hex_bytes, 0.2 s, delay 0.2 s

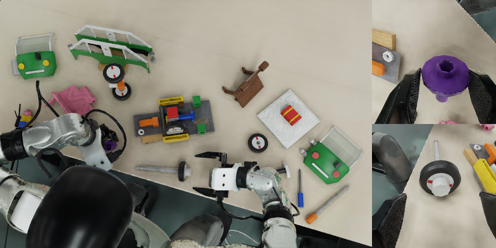R 29 887 154, -89 43 18, 6 -28 96, 75. L -197 877 223, 26 96 5, -88 26 -40, 45. Camera 928, 0 95 30, 100 0 0

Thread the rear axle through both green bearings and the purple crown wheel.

8037F9852800800800148800800800800800800FFF
